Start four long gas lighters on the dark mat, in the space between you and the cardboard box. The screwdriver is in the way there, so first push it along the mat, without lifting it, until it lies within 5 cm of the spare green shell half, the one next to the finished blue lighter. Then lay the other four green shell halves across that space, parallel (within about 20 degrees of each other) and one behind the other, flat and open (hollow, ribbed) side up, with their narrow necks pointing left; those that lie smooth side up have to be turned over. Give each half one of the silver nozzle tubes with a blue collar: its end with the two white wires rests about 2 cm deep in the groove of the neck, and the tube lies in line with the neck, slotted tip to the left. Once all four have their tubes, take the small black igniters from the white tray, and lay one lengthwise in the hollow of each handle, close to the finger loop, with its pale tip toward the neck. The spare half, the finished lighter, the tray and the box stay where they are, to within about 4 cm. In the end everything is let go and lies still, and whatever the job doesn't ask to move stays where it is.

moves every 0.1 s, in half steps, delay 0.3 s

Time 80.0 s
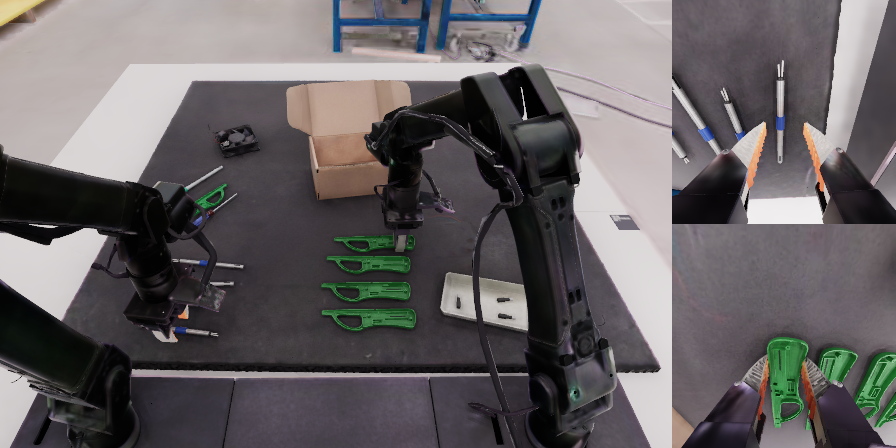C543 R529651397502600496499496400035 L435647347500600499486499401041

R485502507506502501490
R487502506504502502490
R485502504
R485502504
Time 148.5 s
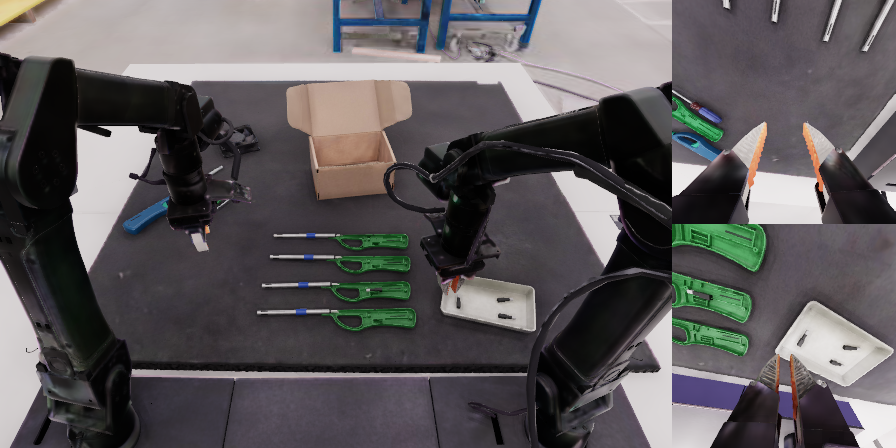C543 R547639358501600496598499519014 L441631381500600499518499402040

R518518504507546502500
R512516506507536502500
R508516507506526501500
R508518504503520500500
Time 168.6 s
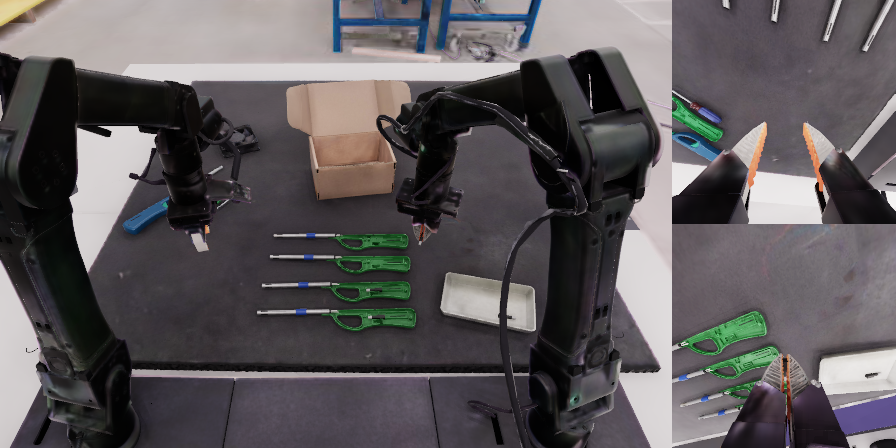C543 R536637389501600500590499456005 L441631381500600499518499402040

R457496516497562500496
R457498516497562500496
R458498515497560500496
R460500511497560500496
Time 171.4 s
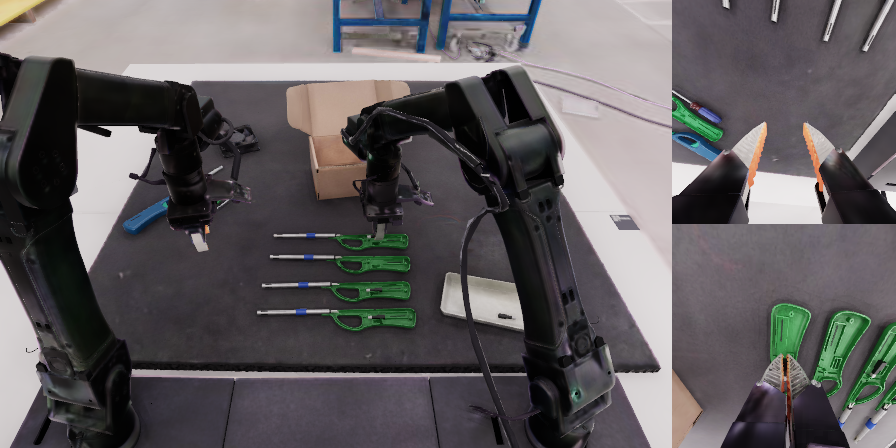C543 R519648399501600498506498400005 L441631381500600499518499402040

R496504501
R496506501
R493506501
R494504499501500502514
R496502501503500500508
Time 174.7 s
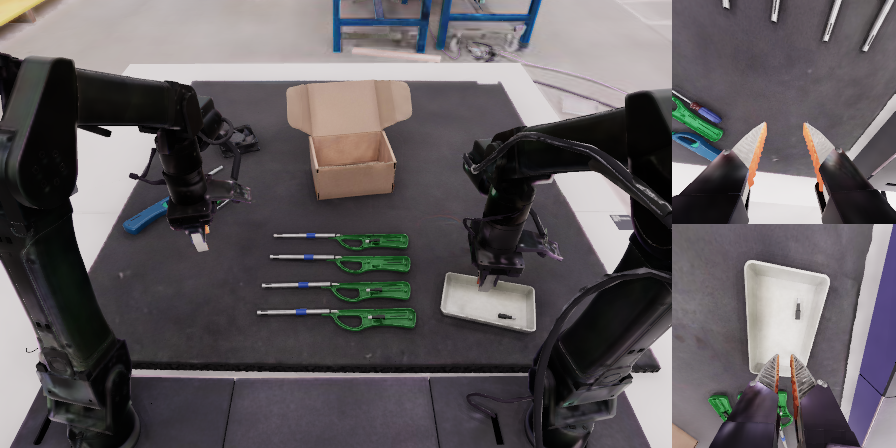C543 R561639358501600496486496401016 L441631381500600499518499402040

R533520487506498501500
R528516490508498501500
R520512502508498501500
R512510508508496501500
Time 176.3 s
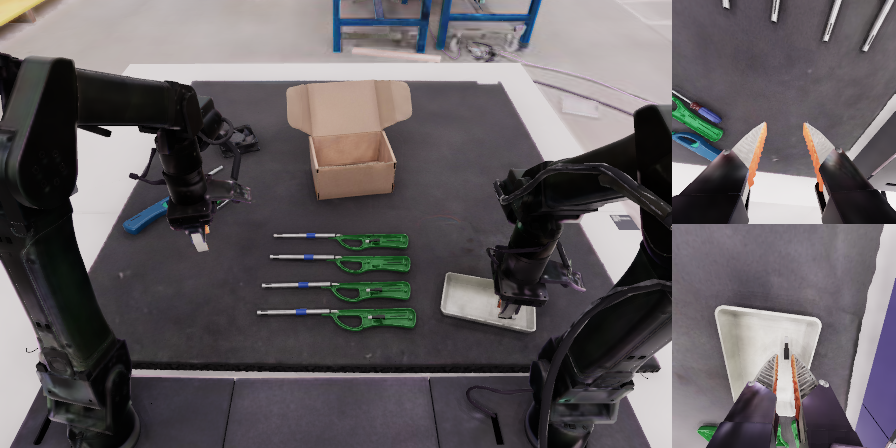C543 R568647355501600499485499401016 L441631381500600499518499402040

hold
hold
hold
hold
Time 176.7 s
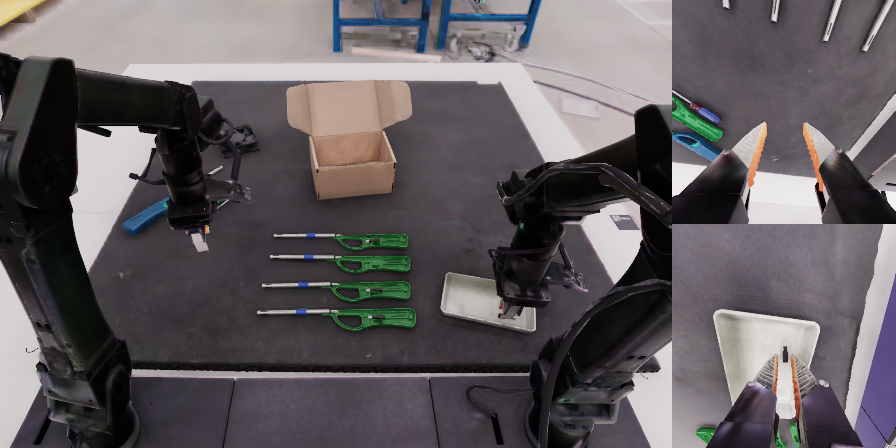C543 R569648354501600499485499401016 L441631381500600499518499402040

R500506500
R500512500
R501516502
R500518503
R499518506503502500500
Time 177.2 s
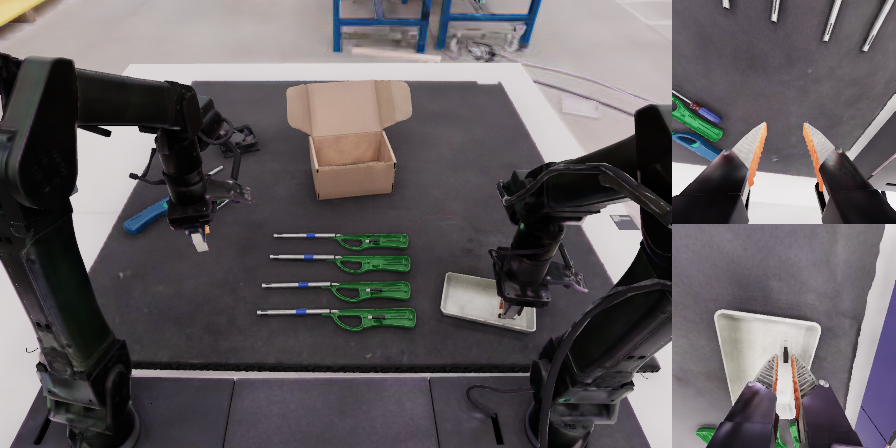C543 R569648354501600499486499401016 L441631381500600499518499402040

R499512506
R499506506
R499500506
R498500504
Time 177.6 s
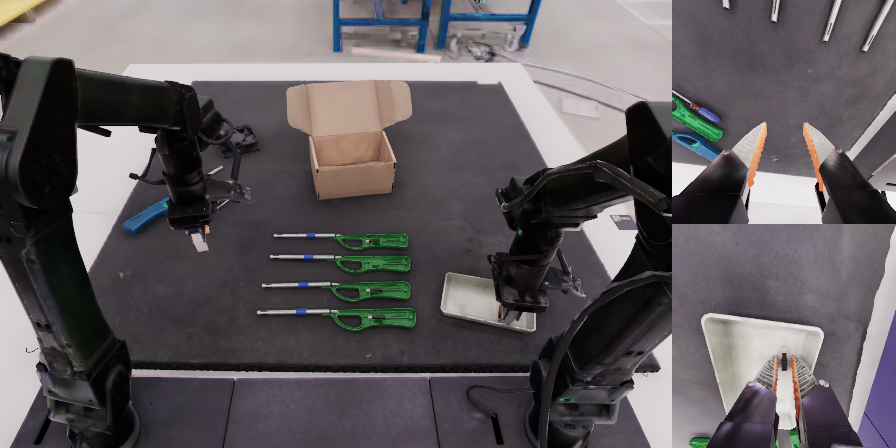C543 R569651354501600498485498401016 L441631381500600499518499402040

hold
hold
hold
hold
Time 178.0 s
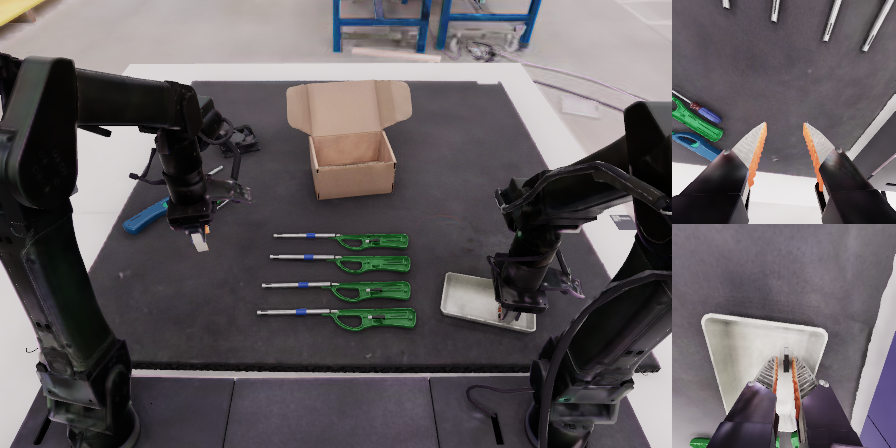C543 R569651354501600499485500401016 L441631381500600499518499402040

R500500500500502500484
R500500500500502500484
hold
hold
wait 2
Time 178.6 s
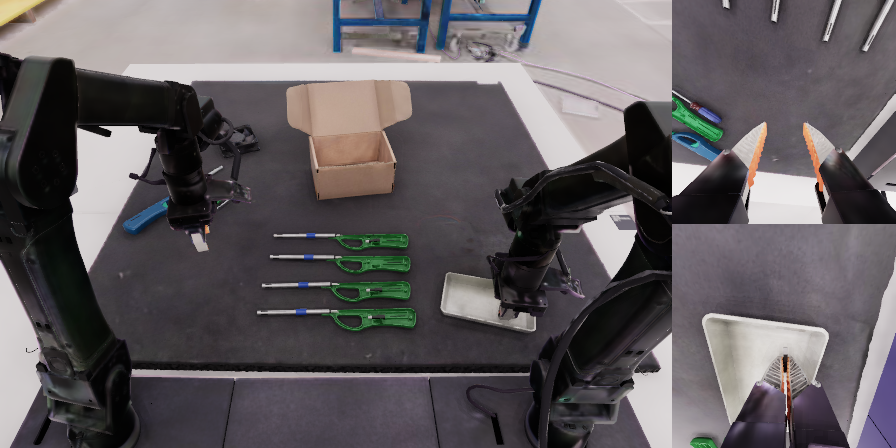C543 R569651354501600499485500401005 L441631381500600499518499402040

hold
R500478503
R498458504
R497438505500490500496
R495424509500478500496
R491430505500464500496
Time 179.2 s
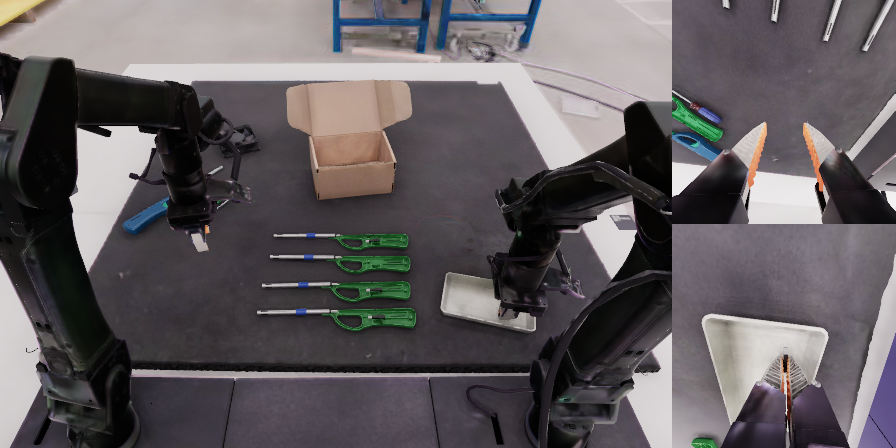C543 R569651354501600498484499401005 L441631381500600499518499402040

R486442496497450500496
R478454495494440499496
R472458500496436498496
R469462509499434498496
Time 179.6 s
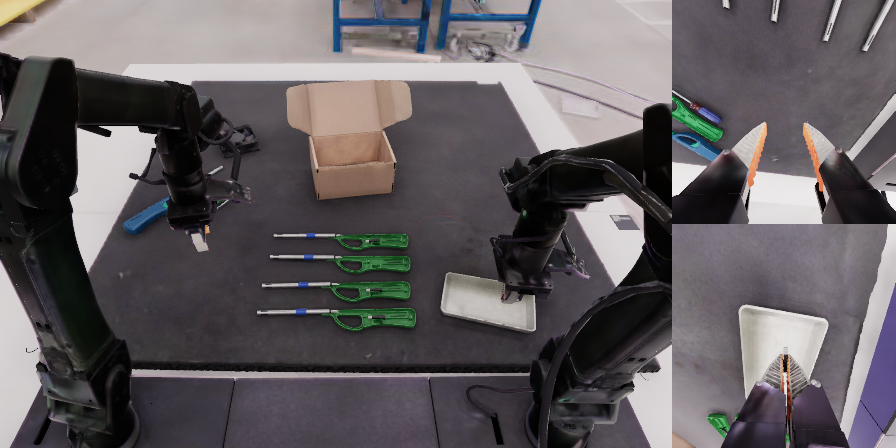C543 R569642357501600501493501400005 L441631381500600499518499402040

R467468510499434498496
R469472512497434500496
R468476515497434500496
R468482515497434500496
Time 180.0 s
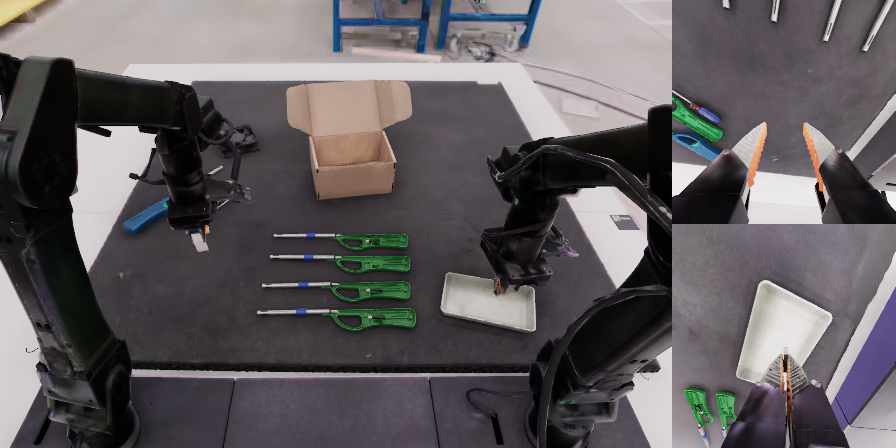C543 R564638358501600500522500402005 L441631381500600499518499402040

R467484513497434500496
R466484515497432500496
R464484516499432498496
R465484517500432500496
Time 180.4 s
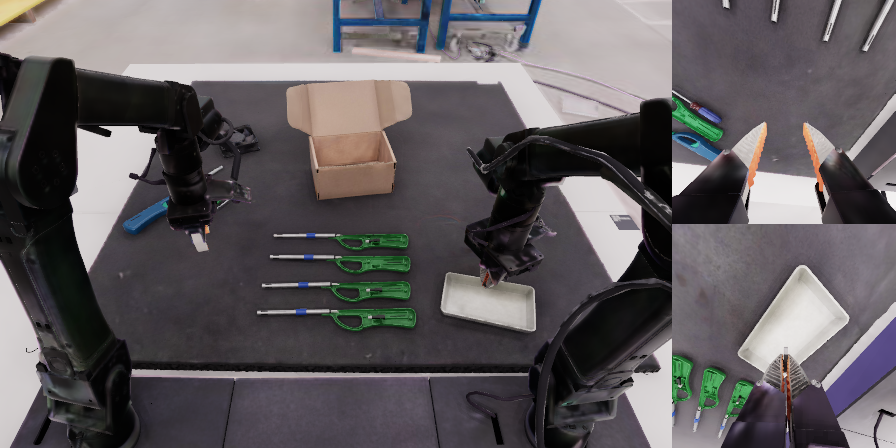C543 R559637361501600500549500413005 L441631381500600499518499402040

R465484517500434500496
R466486519499434498496
R464486519499434498496
R464486519499432498496
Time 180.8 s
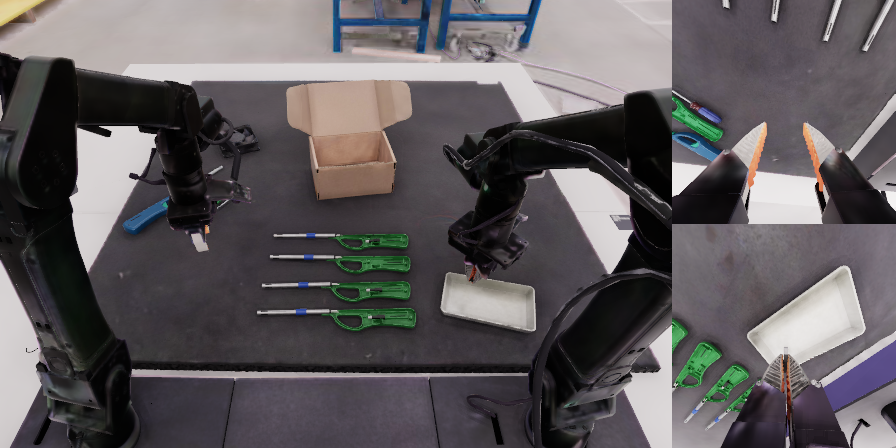C543 R554637363501600500572499431005 L441631381500600499518499402040

R465486517499434498496
R465486517499432498496
R465488517499432498496
R465488517500432500496
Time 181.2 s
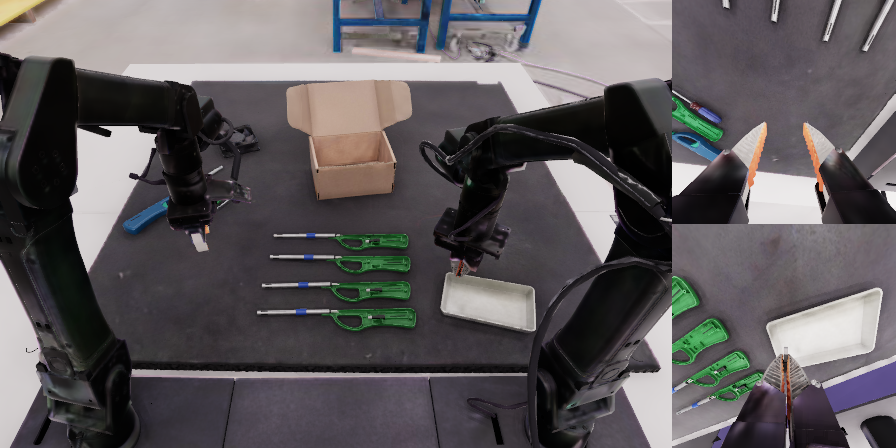C543 R549636366501600500589499455005 L441631381500600499518499402040

R465488517500432500496
R465490517500432500496
R464490519499432498496
R462490520499432498496
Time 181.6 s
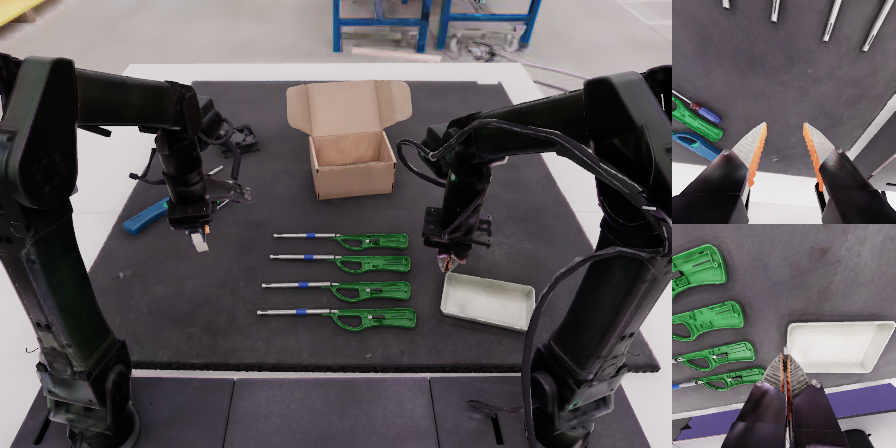C543 R544636369501600500598499482005 L441631381500600499518499402040

R462490520499432498496
R464490519500432500496
R464492516500432500496
R464494516499432498496
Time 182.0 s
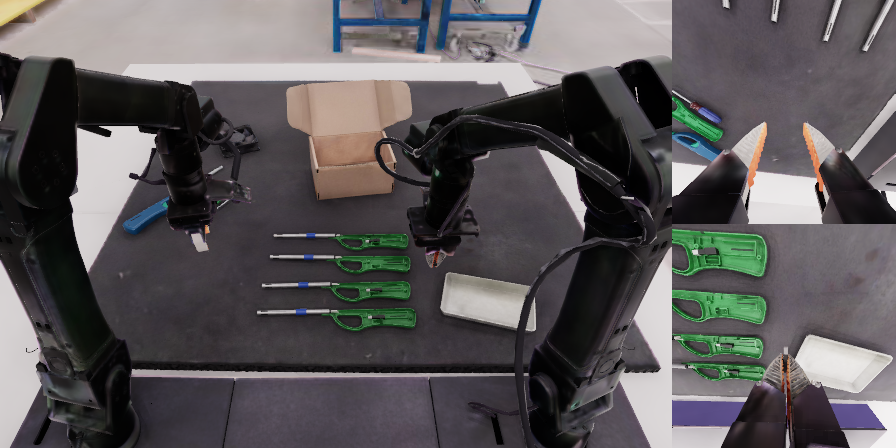C543 R539637372501600499599499512005 L441631381500600499518499402040

R462494517499432498496
R462494517499432498496
R464492516499432498496
R464494516499432498496
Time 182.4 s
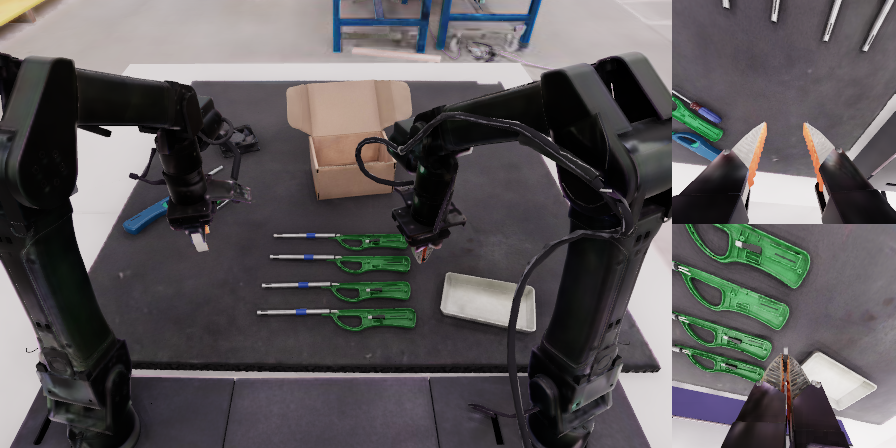C543 R534637375501600499592500540005 L441631381500600499518499402040

R464494516499432498496
R464498516499432498496
R466500515499432498496
R466502515499430498496
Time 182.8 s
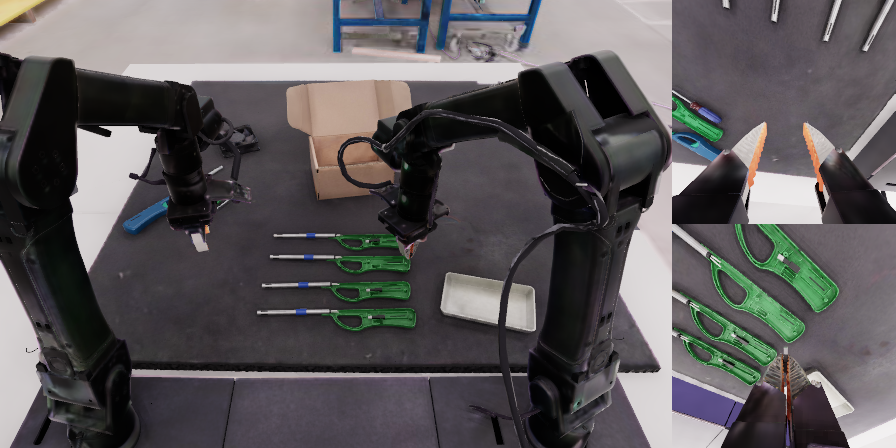C543 R529638378501600499577500564005 L441631381500600499518499402040

R464504513499430498496
R466506512499430498496
R466510512499432498496
R470514511500432500496
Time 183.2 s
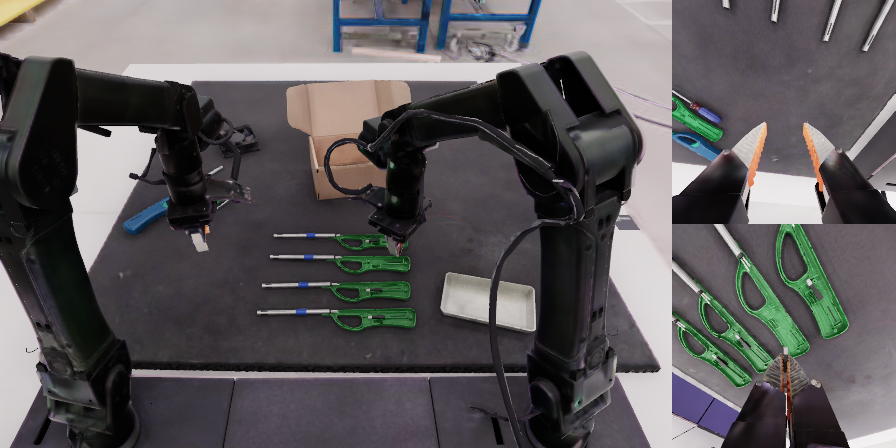C543 R524640381501600499555500584005 L441631381500600499518499402040

R472516510500434500496
R477510510501448502496
R476508514504458502496
R475506517505464503496
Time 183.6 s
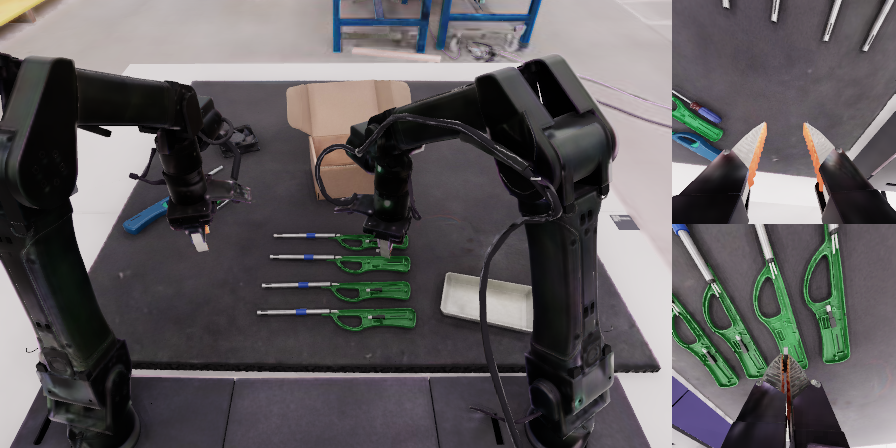C543 R522643381502600497529502596005 L441631381500600499518499402040

R474508515505468503496
R478506515505474503496
R478506515505480503496
R480508513505486503496
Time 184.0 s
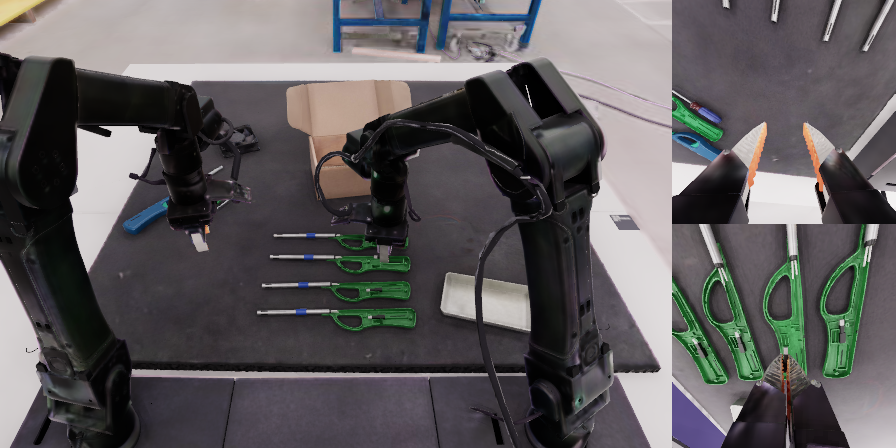C543 R521646382503600496514503599005 L441631381500600499518499402040

R479510512504488502496
R482508509504490502496
R482504506504490502496
R483498508504490502496
